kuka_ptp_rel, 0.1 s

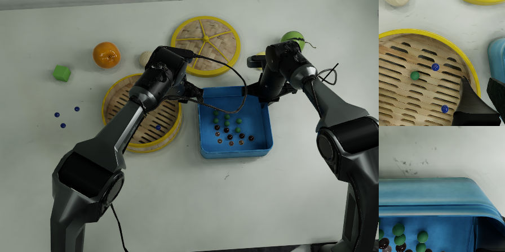R joints 13 131 -101 1 70 14, 423 -196 26, -8 0 -100, -2 -100 1, 3. L joints -32 125 -112 5 70 -17, 425 52 101, 18 -3 -98, -28 -96 -2, 27. Camera 56 34 855, 35 -1 -94, -7 -100 -1

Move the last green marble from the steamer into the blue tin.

R: GRIP(0.0)
L: PTP_REL {A1 1.89, A2 -0.32, A3 0.86, A4 -0.60, A5 -0.03, A6 2.52}
L: GRIP(27.8)
